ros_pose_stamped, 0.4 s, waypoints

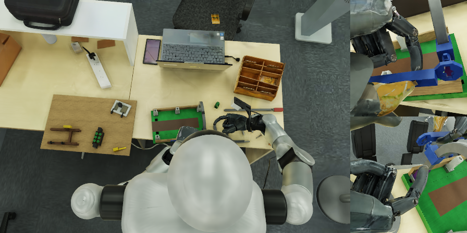R 345 -147 133, -56 82 6, 67 50 -55, 55, tips 24 100 131, 18 160 138, 2 107 74, -19 110 78, -39 109 74. L 290 -47 96, 2 -18 -98, -100 8 -3, 13, tips 56 -118 110, 55 -138 127, 28 -105 67, 7 -114 72, -12 -119 68. Camera -21 46 1323, 33 1 -94, 3 -100 0
right_pose: {position: {x: 0.3450, y: -0.1474, z: 0.1335}, orientation: {x: -0.480, y: -0.489, z: -0.143, w: 0.714}}
right_gripper: {position: 0.0550}
right_thumb: {thumb_x: 0.0244, thumb_y: 0.0998, thumb_z: 0.1306}
right_index: {index_x: 0.0184, index_y: 0.1601, index_z: 0.1376}
right_middle: {middle_x: 0.0020, middle_y: 0.1072, middle_z: 0.0741}
right_ring: {ring_x: -0.0195, ring_y: 0.1101, ring_z: 0.0776}
right_little: {little_x: -0.0395, little_y: 0.1087, little_z: 0.0743}
left_pose: {position: {x: 0.2901, y: -0.0466, z: 0.0962}, orientation: {x: 0.674, y: -0.733, z: 0.071, w: 0.054}}
left_gripper: {position: 0.0125}
left_thumb: {thumb_x: 0.0556, thumb_y: -0.1176, thumb_z: 0.1100}
left_index: {index_x: 0.0555, index_y: -0.1376, index_z: 0.1271}
left_middle: {middle_x: 0.0283, middle_y: -0.1049, middle_z: 0.0674}
left_ring: {ring_x: 0.0072, ring_y: -0.1140, ring_z: 0.0718}
left_little: {little_x: -0.0125, little_y: -0.1192, little_z: 0.0679}

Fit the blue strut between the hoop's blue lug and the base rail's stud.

right_pose: {position: {x: 0.3449, y: -0.1474, z: 0.1335}, orientation: {x: -0.479, y: -0.489, z: -0.143, w: 0.714}}
right_gripper: {position: 0.0596}
right_thumb: {thumb_x: 0.0246, thumb_y: 0.1007, thumb_z: 0.1302}
right_index: {index_x: 0.0184, index_y: 0.1595, index_z: 0.1376}
left_pose: {position: {x: 0.2936, y: -0.0467, z: 0.0977}, orientation: {x: 0.688, y: -0.720, z: 0.063, w: 0.066}}
left_gripper: {position: 0.0000}
left_thumb: {thumb_x: 0.0556, thumb_y: -0.1168, thumb_z: 0.1108}
